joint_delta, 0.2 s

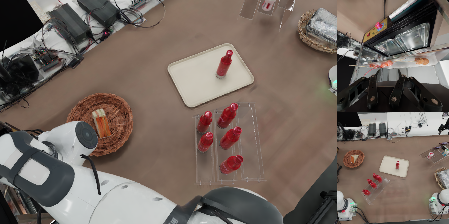R joints 33 -8 -9 -136 93 154 67, 548 294 333, 48 70 -52, -82 57 0, 53. Camera 147 10 1018, 28 -26 -92, -66 -75 0

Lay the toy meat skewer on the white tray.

R511568504552533508477501
